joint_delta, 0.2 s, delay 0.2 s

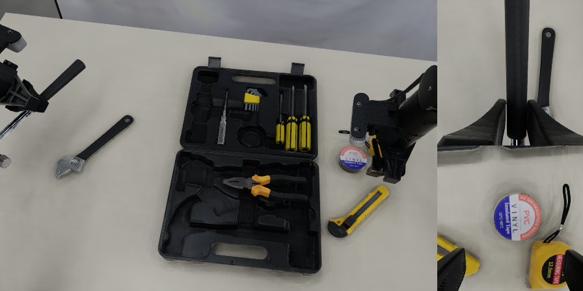R joints 0 119 -83 8 51 -85, 426 -216 74, 16 12 -98, 99 -6 15, 79. L joints 25 111 -81 -29 62 65, 395 397 126, 30 -33 -90, -43 -88 18, 17. Camera -7 -2 715, 52 9 -85, 17 -99 0

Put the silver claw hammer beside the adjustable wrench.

R471583329443595466501 L533589487526488477483
